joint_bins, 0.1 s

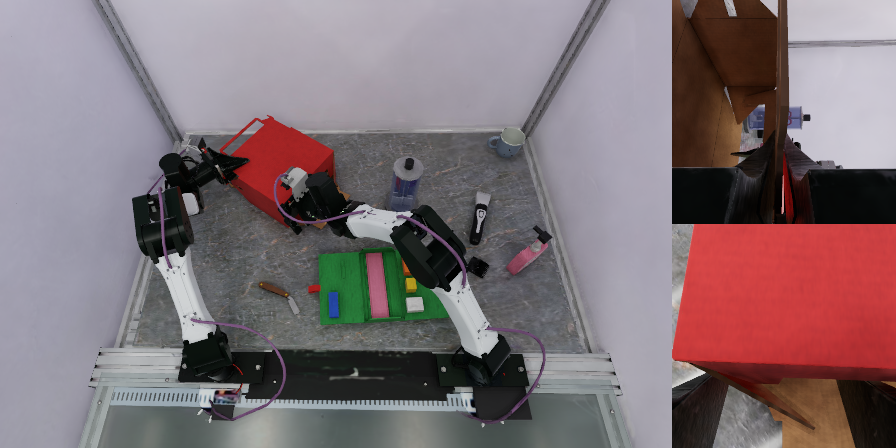R joints 45 134 92 12 -9 -5, 419 153 51, 49 73 -48, 83 -56 0, 85. L joints 18 137 81 56 67 -88, 537 299 125, 65 -76 -1, -1 -2 100, 2. Camera -153 -5 970, 50 4 -87, 2 -100 -4

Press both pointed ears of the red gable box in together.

128 122 126 122 128 127 254 128 128 128 128 128 128 0
